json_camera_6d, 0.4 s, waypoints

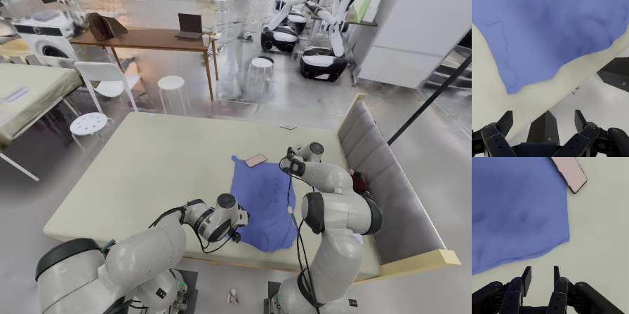R 384 62 1228, -1 30 96, 20 -94 29, 35. L -39 391 953, -1 66 75, 71 54 -46, 89. Camera 1655, 3 -63 -77
{"right": {"position": [0.384, 0.062, 1.228], "rotation": [-0.980, -0.193, 0.049, 0.199, -0.936, 0.292], "gripper": 0.035}, "left": {"position": [-0.039, 0.391, 0.953], "rotation": [0.704, -0.530, 0.472, 0.710, 0.536, -0.458], "gripper": 0.089}}

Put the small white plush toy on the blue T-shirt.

{"right": {"position": [0.384, 0.062, 1.228], "rotation": [-0.980, -0.193, 0.049, 0.199, -0.935, 0.292], "gripper": 0.035}, "left": {"position": [0.010, 0.563, 0.952], "rotation": [0.569, -0.659, 0.492, 0.815, 0.371, -0.444], "gripper": 0.089}}
